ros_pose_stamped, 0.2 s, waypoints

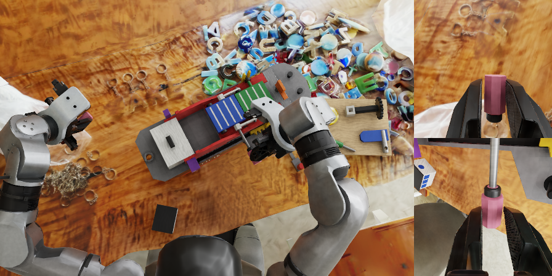R 255 -100 108, -26 43 -86, 43 -75 -50, 18. L 325 261 107, 45 -31 -84, -72 -69 -13, 17. Camera 117 -2 846, 23 1 -97, 4 -100 0
right_pose: {position: {x: 0.2545, y: -0.0996, z: 0.1078}, orientation: {x: -0.932, y: -0.251, z: 0.070, w: 0.250}}
right_gripper: {position: 0.0177}
left_pose: {position: {x: 0.3253, y: 0.2606, z: 0.1072}, orientation: {x: 0.874, y: -0.393, z: 0.280, w: 0.052}}
left_gripper: {position: 0.0174}

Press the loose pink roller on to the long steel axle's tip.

right_pose: {position: {x: 0.2545, y: -0.0994, z: 0.1078}, orientation: {x: -0.932, y: -0.251, z: 0.070, w: 0.251}}
right_gripper: {position: 0.0000}
left_pose: {position: {x: 0.3611, y: 0.2437, z: 0.1335}, orientation: {x: 0.891, y: -0.330, z: 0.312, w: 0.023}}
left_gripper: {position: 0.0000}
